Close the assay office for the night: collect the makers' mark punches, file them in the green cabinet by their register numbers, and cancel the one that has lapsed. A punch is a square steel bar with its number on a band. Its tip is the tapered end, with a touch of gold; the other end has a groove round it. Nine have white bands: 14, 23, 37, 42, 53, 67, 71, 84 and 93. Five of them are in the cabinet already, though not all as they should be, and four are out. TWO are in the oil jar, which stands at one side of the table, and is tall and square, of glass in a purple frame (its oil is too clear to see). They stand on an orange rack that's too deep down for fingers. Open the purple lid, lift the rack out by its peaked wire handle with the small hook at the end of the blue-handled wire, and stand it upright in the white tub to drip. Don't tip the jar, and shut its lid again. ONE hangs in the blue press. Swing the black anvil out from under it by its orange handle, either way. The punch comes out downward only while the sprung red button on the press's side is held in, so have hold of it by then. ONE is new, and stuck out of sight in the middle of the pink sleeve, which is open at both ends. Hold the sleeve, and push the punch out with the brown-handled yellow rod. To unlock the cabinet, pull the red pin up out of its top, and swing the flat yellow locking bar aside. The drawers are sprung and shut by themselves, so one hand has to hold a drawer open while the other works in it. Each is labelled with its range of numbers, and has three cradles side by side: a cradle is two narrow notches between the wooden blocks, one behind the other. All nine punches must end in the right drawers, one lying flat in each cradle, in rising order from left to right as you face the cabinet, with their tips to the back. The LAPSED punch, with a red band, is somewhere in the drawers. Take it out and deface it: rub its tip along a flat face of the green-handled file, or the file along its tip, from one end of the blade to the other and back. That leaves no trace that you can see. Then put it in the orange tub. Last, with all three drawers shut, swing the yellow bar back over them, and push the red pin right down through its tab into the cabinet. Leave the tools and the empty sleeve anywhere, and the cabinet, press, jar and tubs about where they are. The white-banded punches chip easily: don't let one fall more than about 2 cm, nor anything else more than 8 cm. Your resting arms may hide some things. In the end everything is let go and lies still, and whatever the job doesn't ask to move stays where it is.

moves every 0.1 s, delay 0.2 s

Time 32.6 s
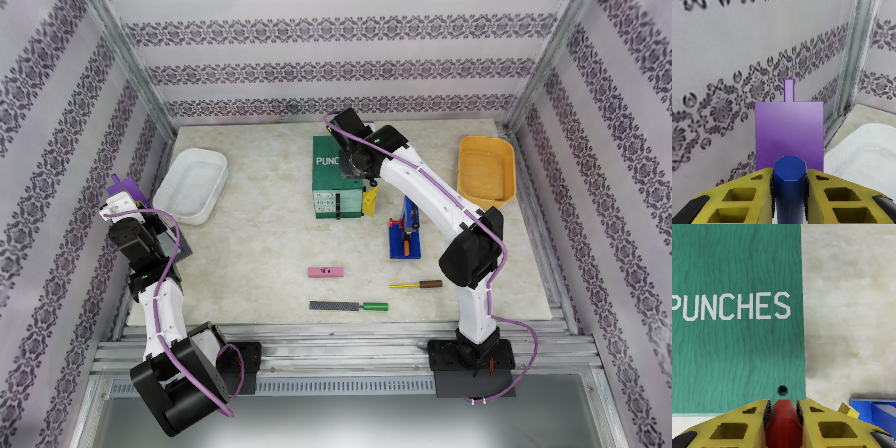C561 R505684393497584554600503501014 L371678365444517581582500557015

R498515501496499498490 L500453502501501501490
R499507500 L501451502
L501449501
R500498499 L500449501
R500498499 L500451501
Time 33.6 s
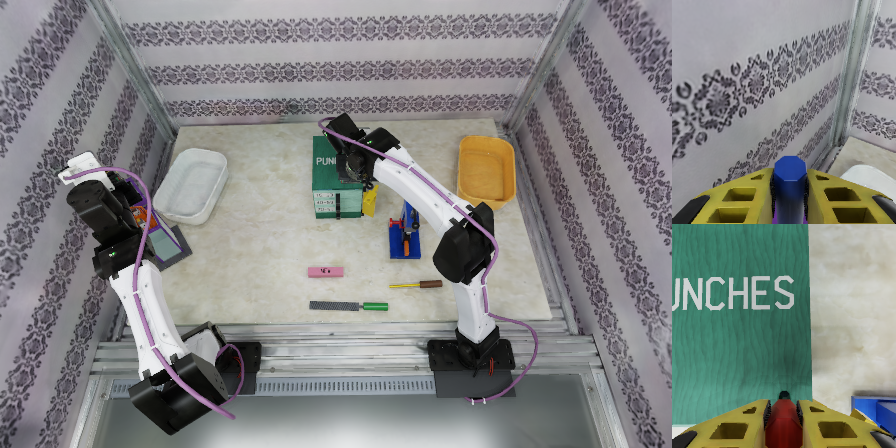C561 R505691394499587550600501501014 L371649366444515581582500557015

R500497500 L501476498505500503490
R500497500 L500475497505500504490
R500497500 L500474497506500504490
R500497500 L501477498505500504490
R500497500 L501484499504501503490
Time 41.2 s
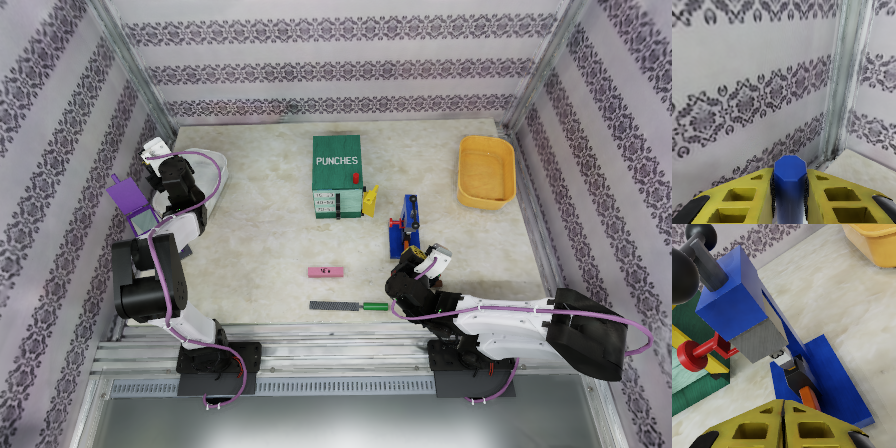C561 R541714352511530595588541477000 L377680402433506574574499567015

R520540506482495475500 L502523501
R512523502489496486500 L502524504498501499490
R505514501494497493500 L502524506496502500490
R500507500497497497500 L502519506496502500490
R500506500498497499500 L502517504496502500490
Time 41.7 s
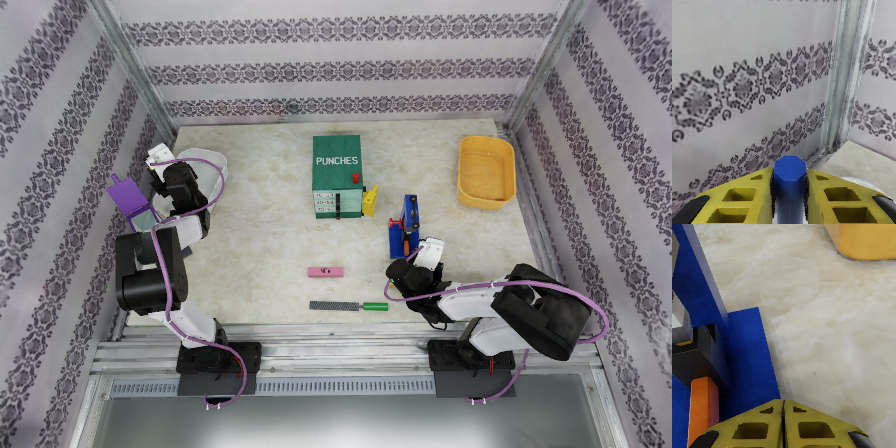C561 R549728356523544587596502473000 L377685403433507574574499567015

R500505500 L502515503496501500490
R500505500 L502515503496501500490
R502505500 L502515503496501500490
R502505499 L502515503496501500490
R502504499 L502514503496501500490
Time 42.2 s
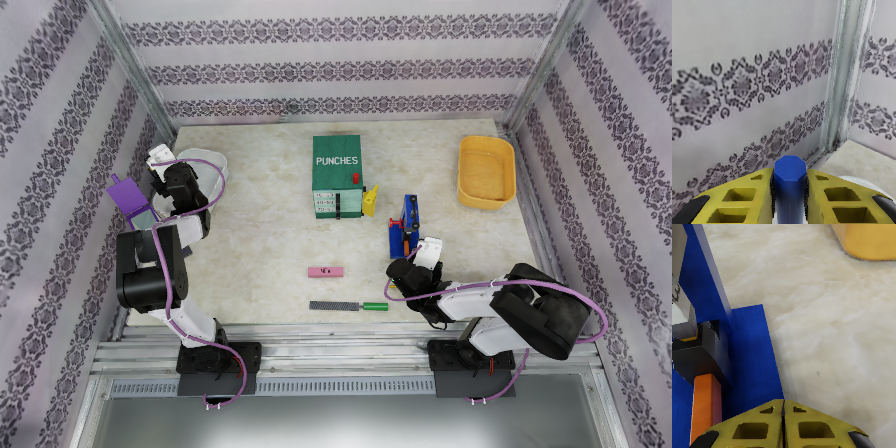C561 R549728357521545587597501476000 L377686403433507574574499567015

R501502499 L502512502497501500490
L502507501
L502504500
L502503500
L502503500
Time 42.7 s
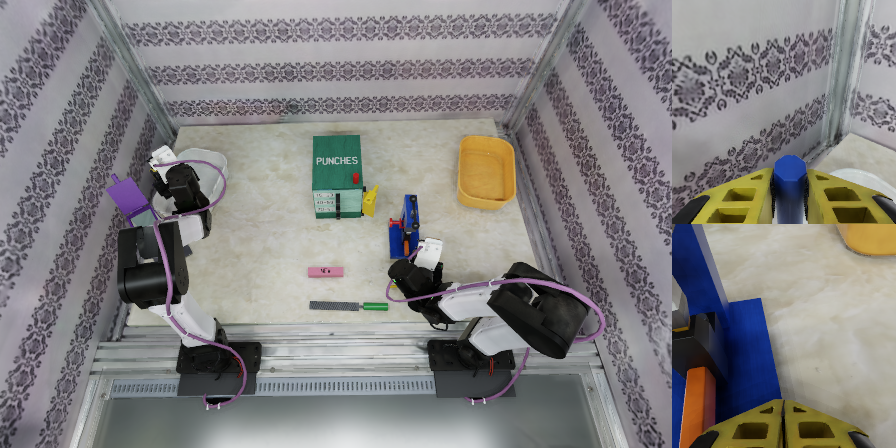C561 R549730356521546586597500477000 L377689404433509574574501567015

L502503500
L501503499
L500502499
hold
hold
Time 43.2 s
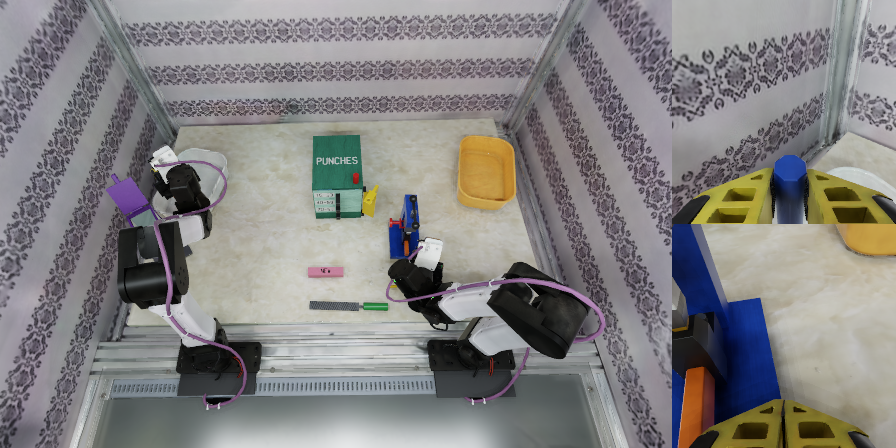C561 R549730356521546586597500477000 L377690404434509574575501566015

hold
R494500499500501499500 L495499506499501500490
R488500498500502498500 L491498513498503500490
R482500499500503497500 L487498517498502500490
R478497500502503498500 L485494519
R478495501503504498500 L484488515
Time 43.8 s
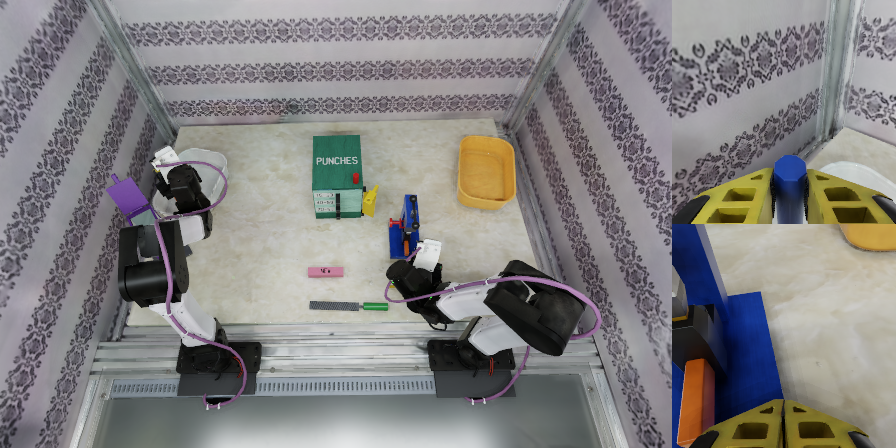C561 R548731356521547586597499477000 L378691405436510576576502564015

R479495501504504498500 L484485512
R476494504504503499500 L486477508
R475493506504502499500 L487471505
R475492509504501499500 L489467502497499499490
R474492511505501499500 L491461499497499499490
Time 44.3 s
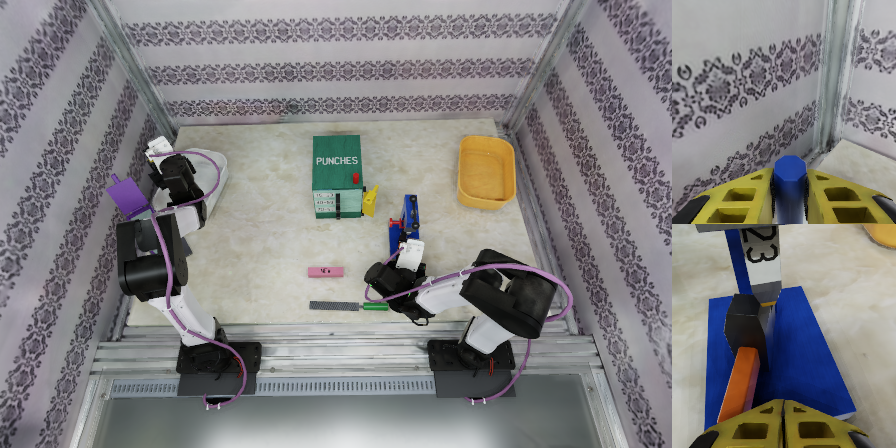C561 R538731357522546586597499476000 L374687411437509577577502564015

R476492515506501499500 L492457497501497500490
R477491518508501499500 L493457496504496501490
R477489522511501500500 L493468495504496500490
R477486525513501500500 L493476494502496500490
R480490524511501499500 L493478494502497500490
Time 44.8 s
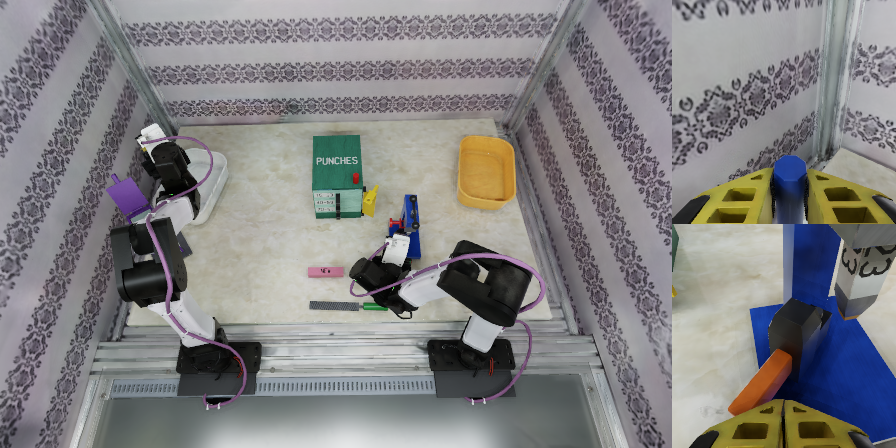C561 R530731361522543588597499476000 L373680412437511577577502563015

R485494523508501499500 L493476494503497500490
R490493517506501499500 L493475495504497500490
R492492511505501499500 L493474495504497500490
R493491507505501500500 L494476495504497501490
R494492506504501500500 L494483495503497500490
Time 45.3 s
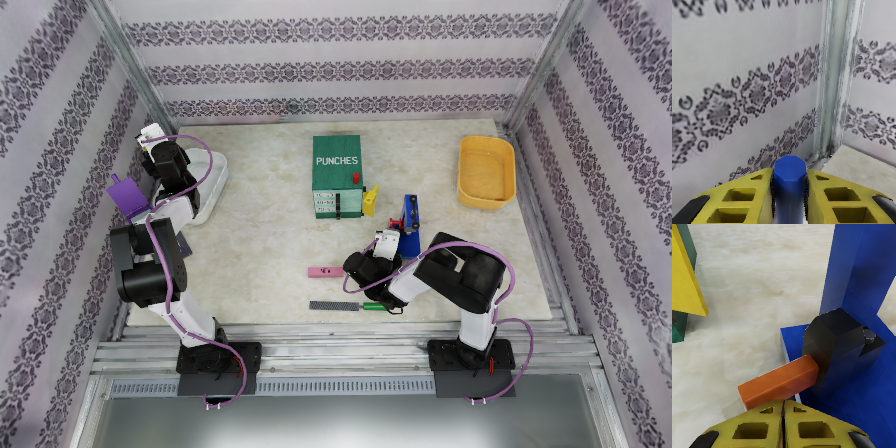C561 R526732367522537590597499477000 L373681412437513577577503563015

R495493506504501500500 L496494496
R495494505503502500500 L497503498
R496495504503502500500 L499506500
R498496503 L500504500
L500503501
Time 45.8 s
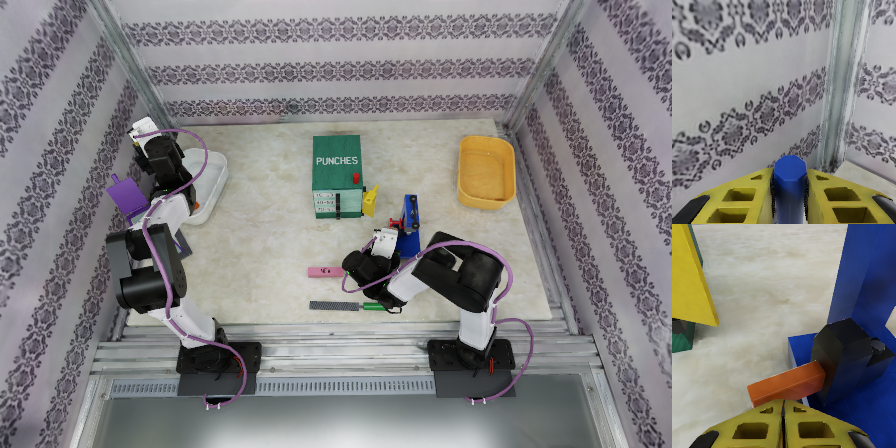C561 R524730369522534591597499477000 L372674411435509575576502565015

L500503501
L500503501
L500502501
L500503501
L500502501
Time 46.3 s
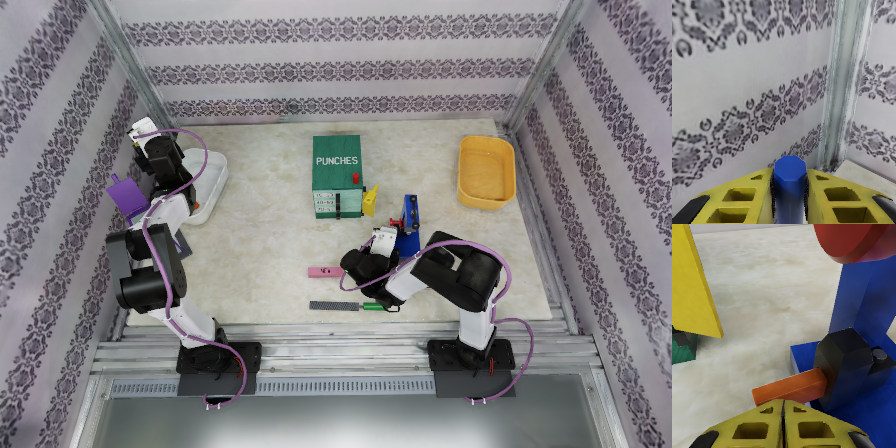C561 R524729369523532592597500475000 L372674411435510575576501565015

L500502501
L500502501
L500502501
L500502501
L500502501
L500502501
L500502501
L500502501
L500502501
L500502501
L500502501
R499498488498499499500 L506512491489500503490
R499496476497498498500 L511522482479500507490
R503494465492489492514 L519533465464500507490
R507489459489480486507 L525538448454500506490
R513487462488471481505 L532532442458498497490
R510490467487463477500 L532530439464495489490
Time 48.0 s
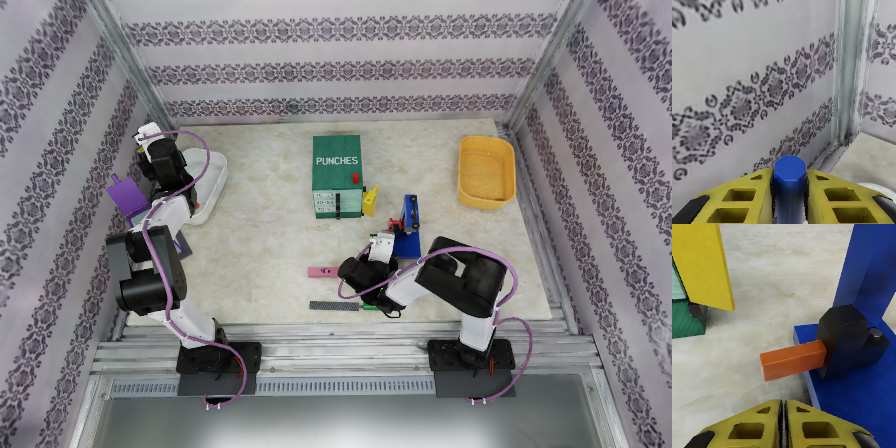C561 R523729363519535592598495482006 L373681407434521572575515565015

R509498471487459474505 L531538440466493483490
R507503473487457473500 L531540441467493480490
R508508475488458475505 L531543435463494482490
R510511476489459477500 L531545429459496485490
R510514475489458481505 L531547424457499491490
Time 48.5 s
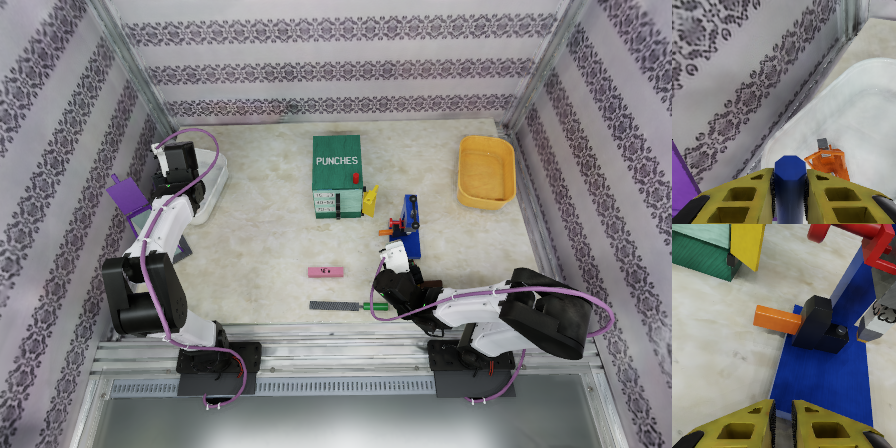C561 R530724351492546589593471523010 L384692390438557554576530557015

R508516473490456483500 L530549420456501496490
R505513474492456487505 L530550426455511495490
R500510474494457491500 L529553430454519493490
R497504478497460495500 L525553435455524483490
R494498481499461499500 L525551441457528475490
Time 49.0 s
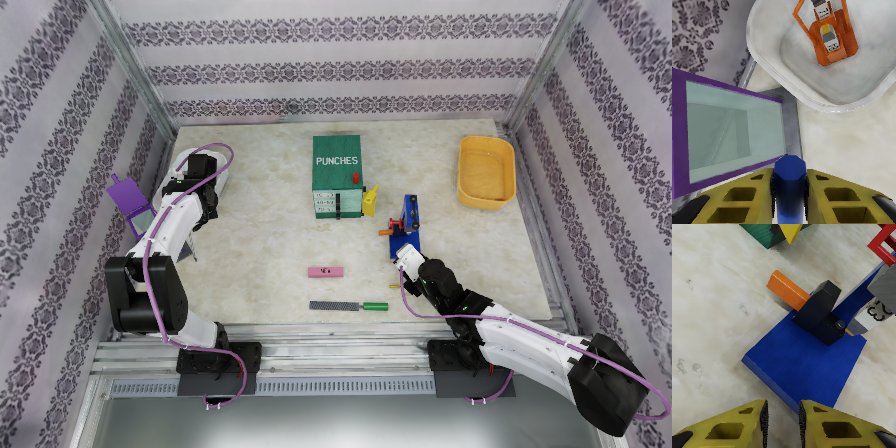C561 R539723348469555578571459557017 L395707371446580525581542540015

R493494485502463502505 L522547449465524464490
R492488489504464505505 L519545452470518456490
R491479495508464508506 L515544461479509457490
R493472501511465510500 L515543469486503460490
R495471506511468514500 L513539478491501473490
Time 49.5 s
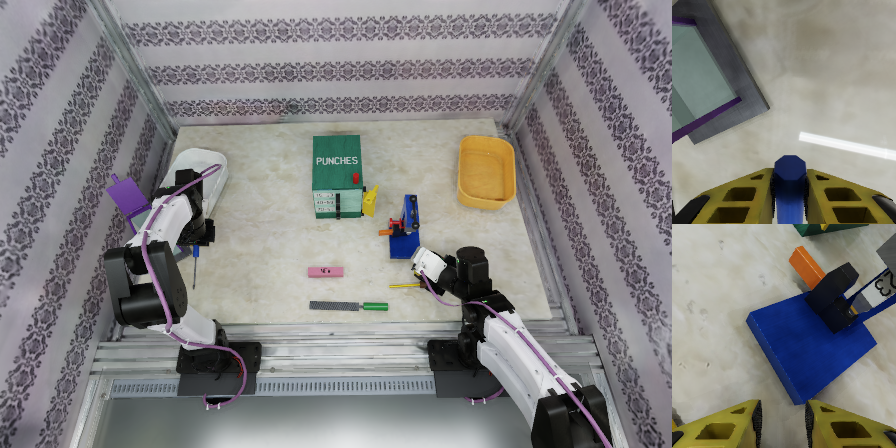C561 R546725347452559565551459576024 L397723359478598504597521510015

R496471508509470516500 L509537485494501485490
R496475509503475519500 L508529488496502494490
R497476511498479520500 L506523487496502498490
R495478510489483522500 L508512486496502498490
R494479509482486524500 L509506483494501497490
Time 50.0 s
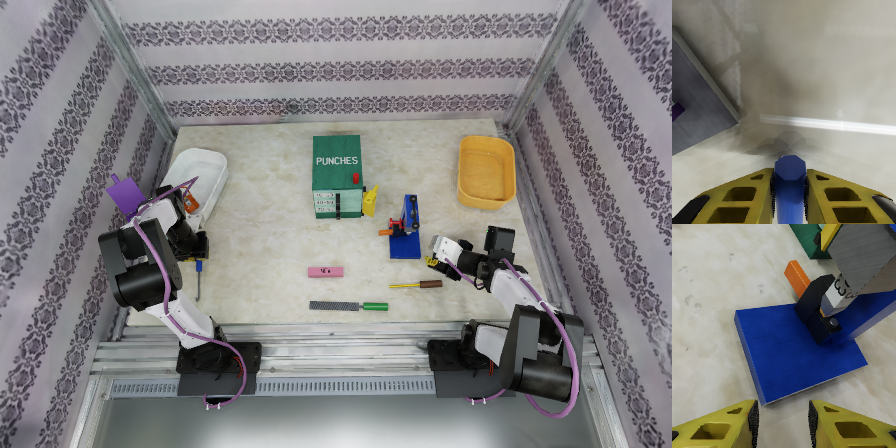C561 R552722354432554550537467587026 L396736355500600496599500512015

R488480507475487525500 L509506483494501497490
R483480503469488526500 L509506483494501497490
R482486507481487520500 L509506483494501497490
R482492511494487515500 L509506483494501497490
R483491503500490512500 L509506483494501498490
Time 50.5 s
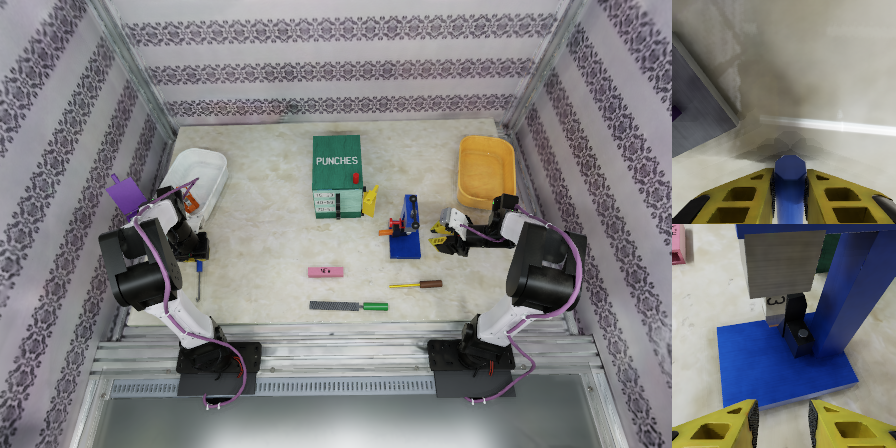C561 R554721365418550526527494596026 L396736355500600497599500512015

R486487497501494511500 L509505484494501498490
R488483494500498511500 L508505484495501498490
R489482494499499511500 L507505485495500498490
R489483495498500510500 L507505485495500498490
R490483495498500510500 L507504485495501498490
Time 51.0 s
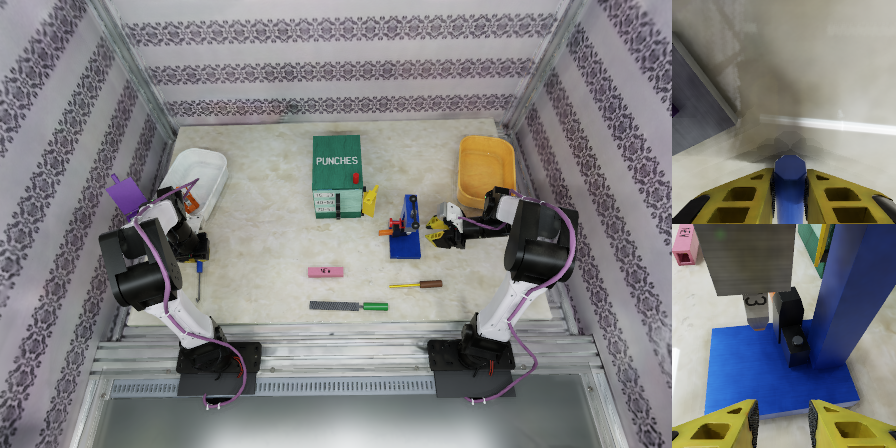C561 R552723368414548517517495598026 L396737355500600496599500512015

R491485496498500509500 L507504485495501498490
R493487497498500508500 L507504485495501498490
R495490499499500505500 L507504486495501498490
R497493500500500503500 L506503488496500498490
R499496501 L506503490497500498490
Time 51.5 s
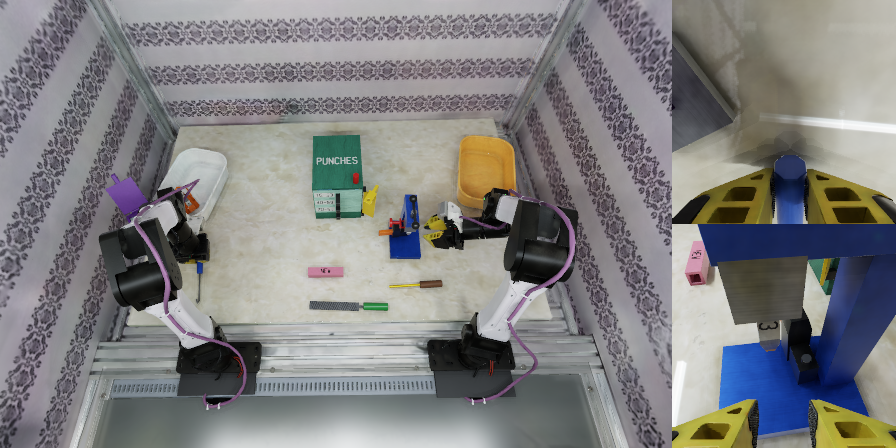C561 R550720367411543516517499599026 L396737354500600495599500512015

L506503490497500498490
L506502490497500498490
L505502490497500498490
L505502491497500498490
L505502491497500498490
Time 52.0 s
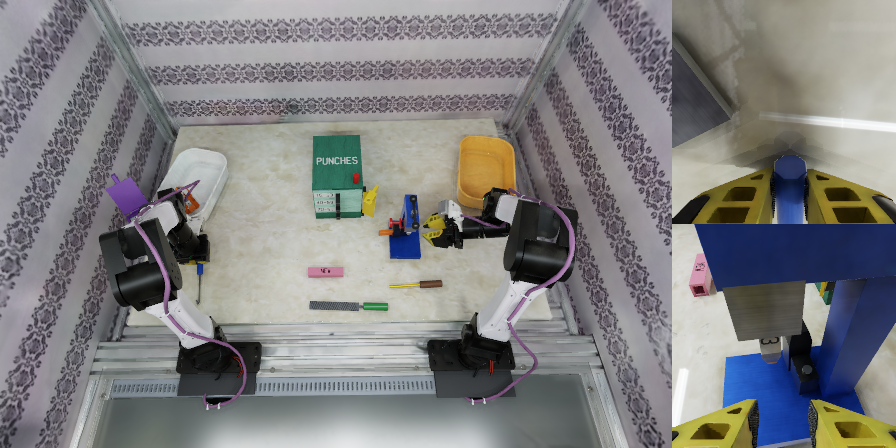C561 R549719367410540516517500599026 L396737353500600495599500512015

L504498496496501498490
L501494501496500498490
L500494500496500498521
L500494500496500498521
L502494498496501498517
L503494496496501498500
L503495496496501498500
L503495496496501498500
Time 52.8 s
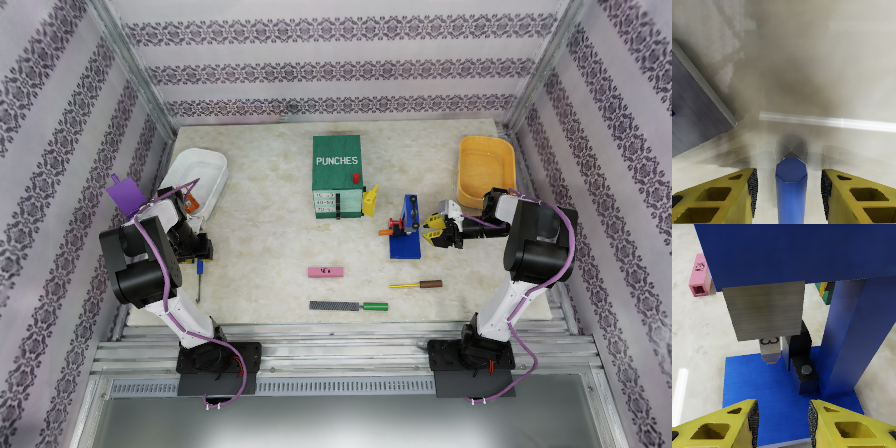C561 R549719367410540516517500599026 L396737355500600494599500512034

L506490490497501499500
L510486485498502499500
L507475484499504502500
L504464485501505504500
L501461488510516510500
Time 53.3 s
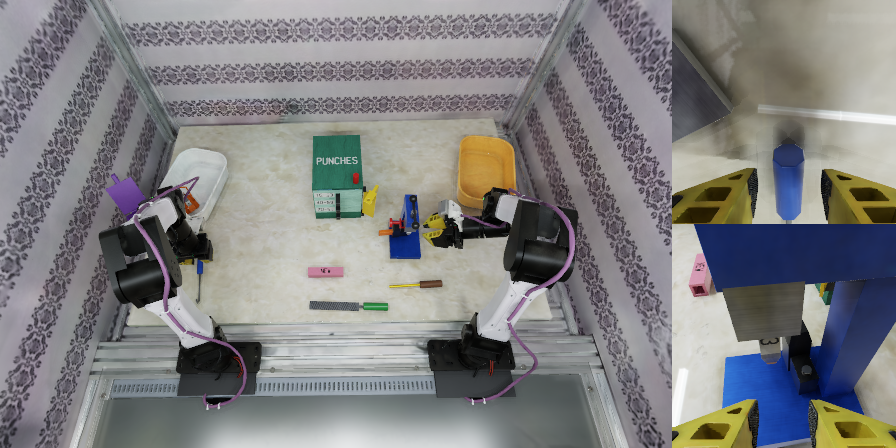C561 R549719367410540516517499599026 L396735353501600491599500512034

L498461492519526514500
L495458495527528521500
L491457500531525525500
L484451507534511527500
L478445512537498526500
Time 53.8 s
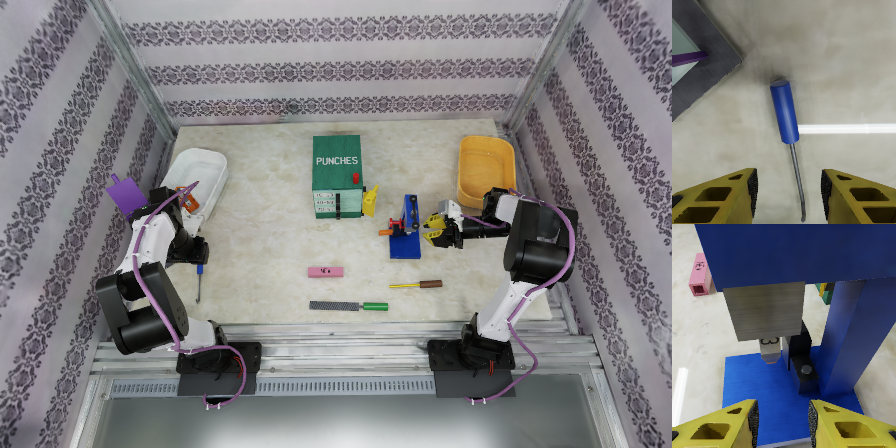C561 R549719367410541516517499599026 L398720348490599510599511494034

L472441514529486518494
L468438514522478511494
L470445518509478500495
L474451517500481493500
L478462516494483487500
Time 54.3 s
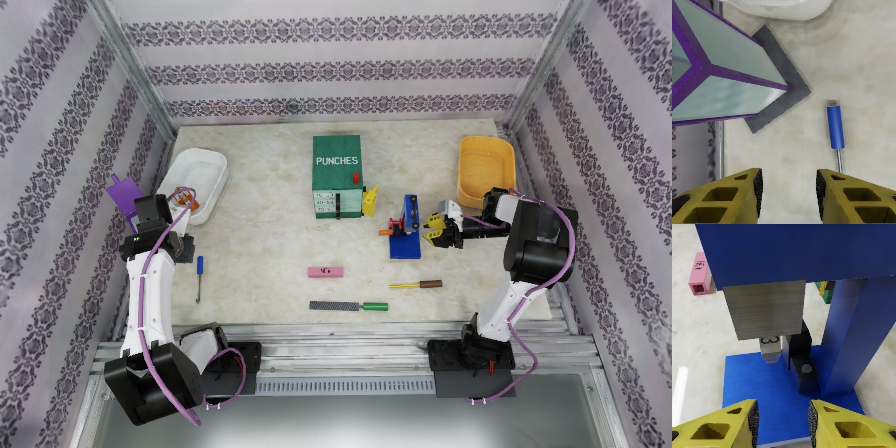C561 R549719367410541516517499599026 L392700350469586539595532504028

L482471514492484484500
L481472519497481481500
L479471524503479481500
L473469533510479482495
L470468539514480484495
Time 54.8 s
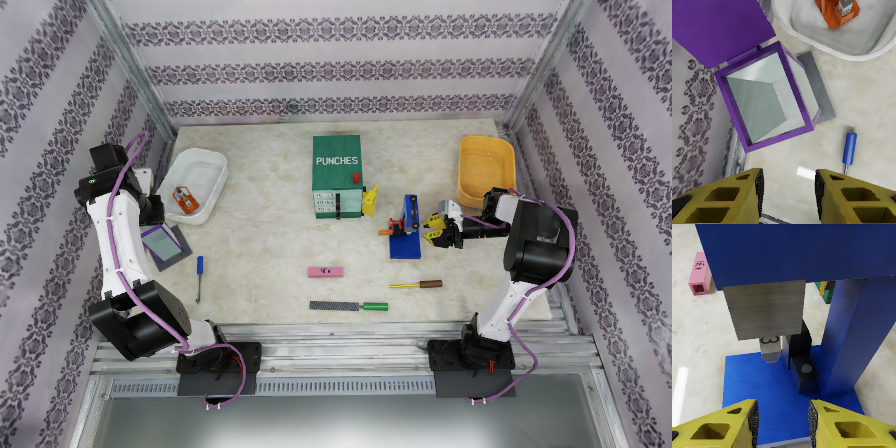C561 R549719367410541516517499599026 L380684360474593527595520525027

L469472538512481488500
L469477534509482492500
L471488527504482495500
L471496522501482498500
L476507521502490499500
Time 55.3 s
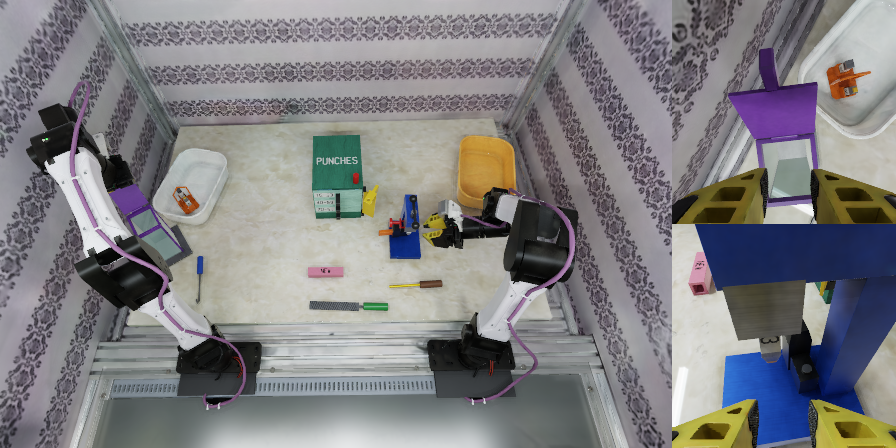C561 R549719367410541516517499599026 L366673376479592533587502549023

L480514522504497501500
L486510515504499502500
L488504513505500504500
L489500512506500504500
L489501511505500504500
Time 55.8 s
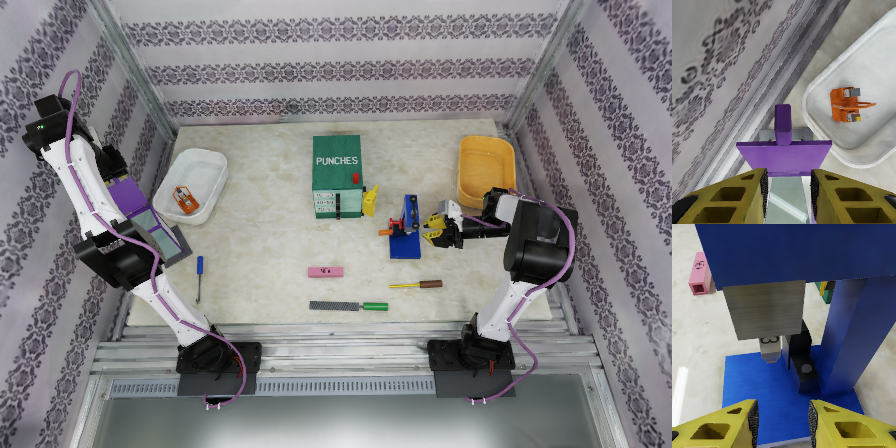C561 R549719367410541516517499599026 L360676382480593530583500556023

L490499510505500504500
L490497510505500504500
L491497508505500503500
L493496506504500503500
L496497504503500502500
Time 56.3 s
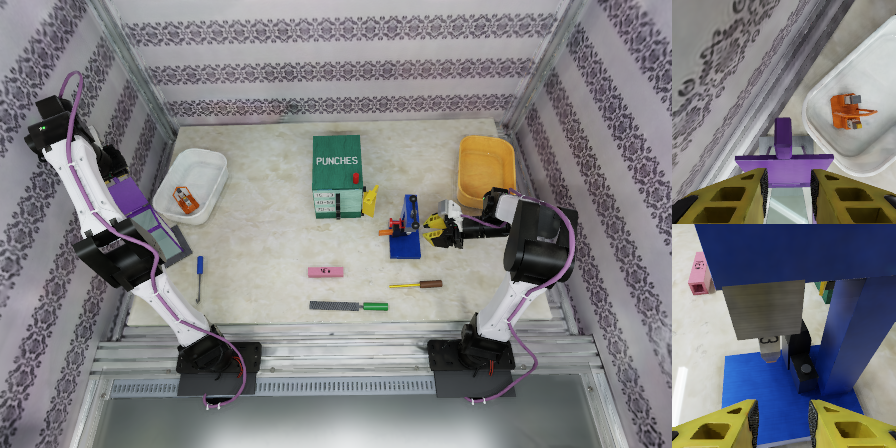C561 R549719367410541516517499599026 L359677383479592532583500556023

L499496502
L500496501
L501496499
L502497499
L502497499
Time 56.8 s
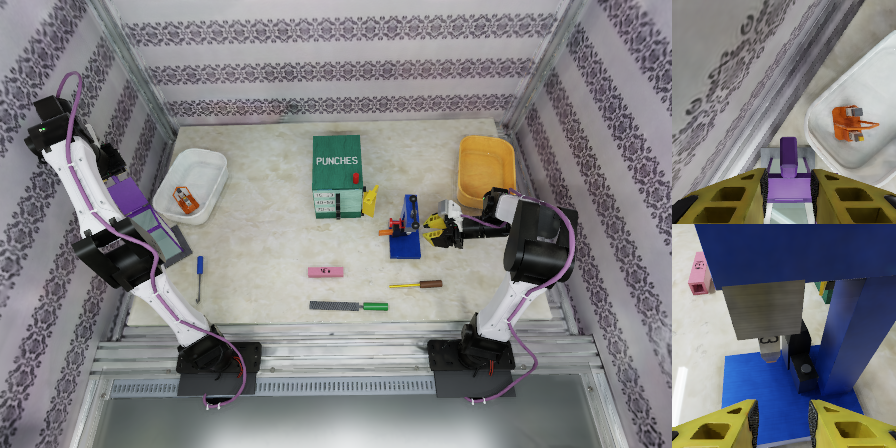C561 R549719367410541516517499599026 L357677385477591534583500556023

L502497498
L502497499
L502497499
L502497499
L502497499
L502497499
L501498499
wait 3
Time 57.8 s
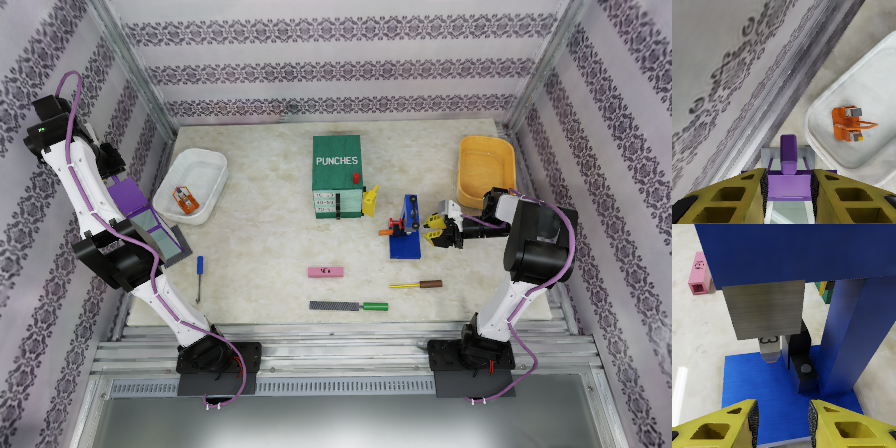C561 R549719367410541516517499599026 L357676385476591535583500556023

L498505503
L496509506500500500500
L494513509501499501500
L491518513
L491519512
L492517510501499500500
L493515508
L495509507
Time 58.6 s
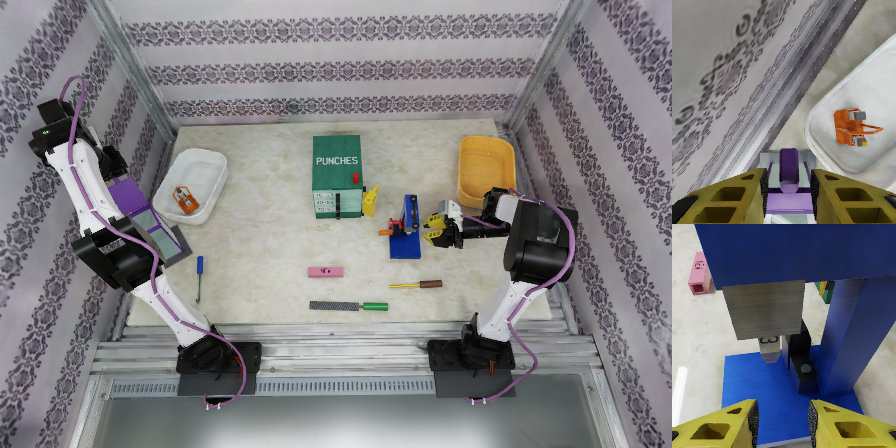C561 R549719367410541516517499599026 L357681386477591535583500556023

L495507507
L496507506
L496508505
L496508505
L496508505
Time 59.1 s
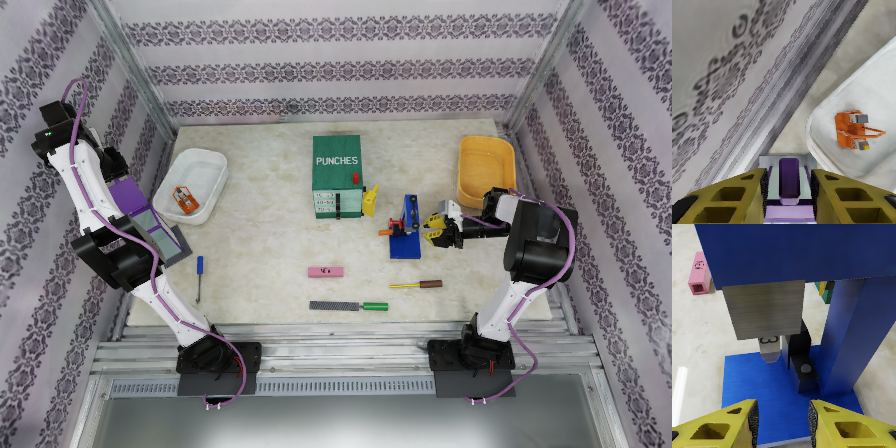C561 R549719367410541516517499599026 L356682387476591535583500556023

L497508503
L498509502
L499509501
L499507501
L499504500
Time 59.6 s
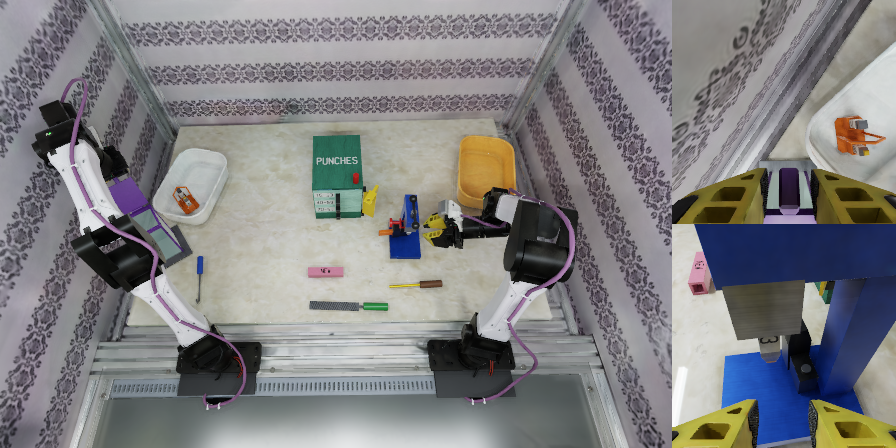C561 R549719367410541516517499599026 L355682388476590536583500556023

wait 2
L500497499
L500498499
L500498499
L500497499
L500498499
L500498500
L501498500
L501498500
L501498500
L501498500
L501498500
L501498500500500501495
L501498500500500501495
L501498500500500501495
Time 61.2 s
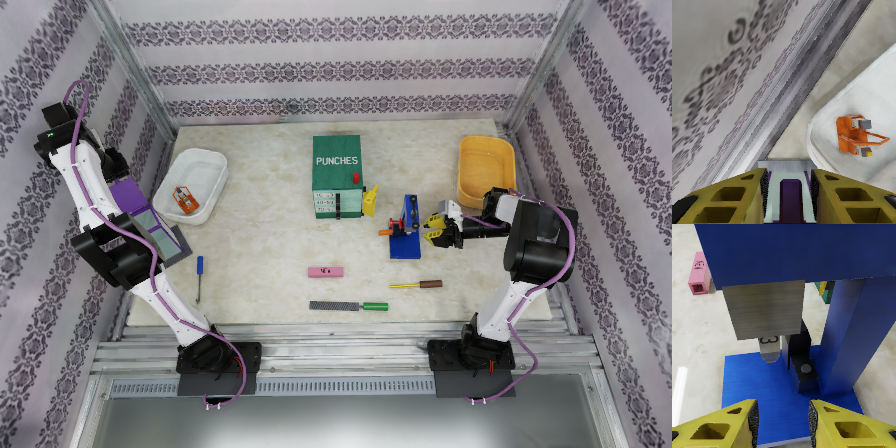C561 R549719367410541516517499599026 L355684388477591535582499557022

L500498500500500501495
L500498499500500501495
L500498499500500501495
L500498499500500501495
L500498499500500501495
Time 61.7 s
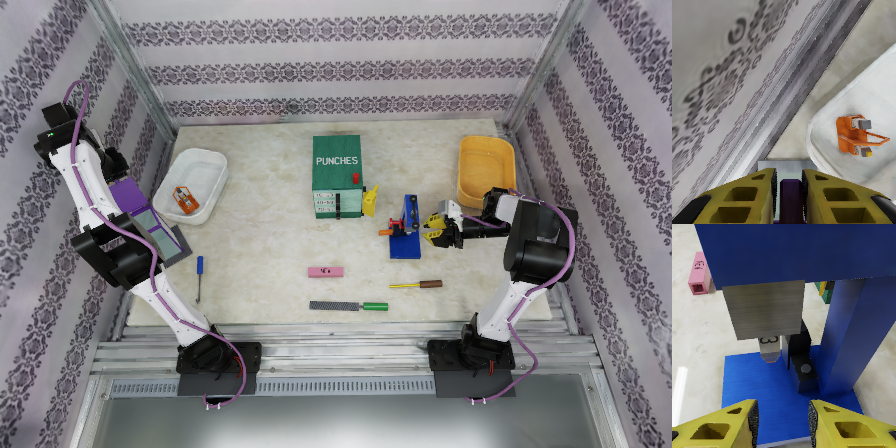C561 R549719367410541516517499599026 L355684388477591535582499557013

L499498499500500501495
L500498499500500500495
L500498499500500500495
L500498500500500500509
hold
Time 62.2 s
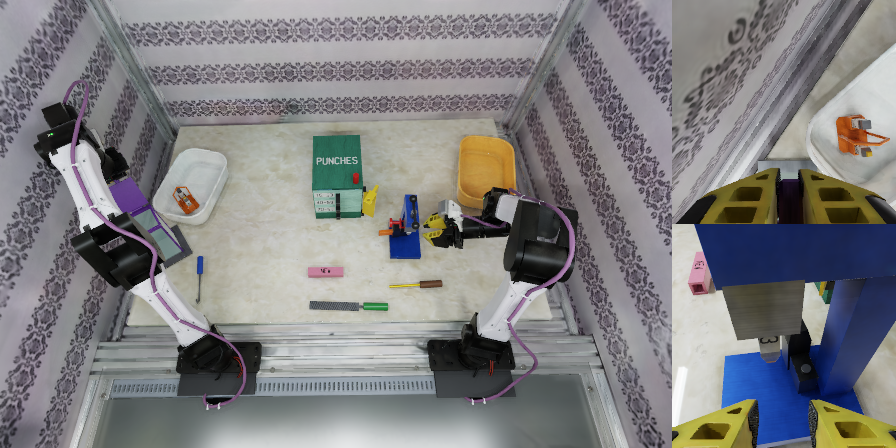C561 R549719367410541516517499599026 L355684388477591535582499557010

L503490500507501505500
L506481501513501509500
L505475501521501514500
L503470503525501517500
L503469502527501519500
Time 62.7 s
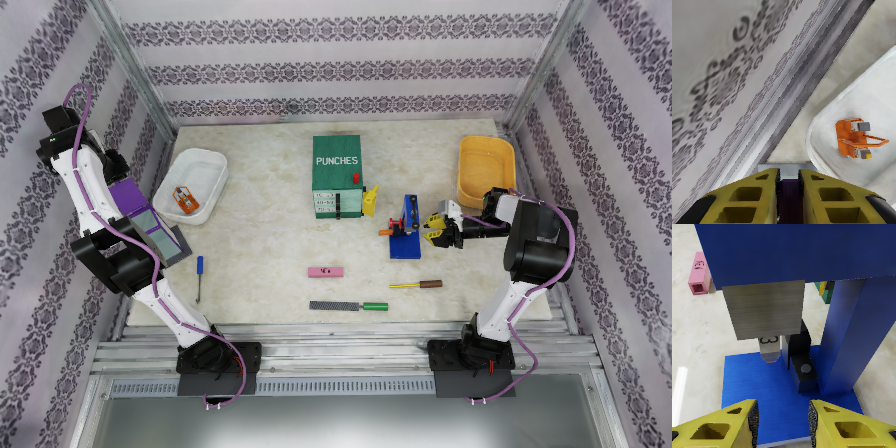C561 R549719367410541516517499599026 L356683387473588539582499557010

L503469502529501520500
L504469500530501521500
L505468499531502523500
L506469497531501523500
L507469496531501523500
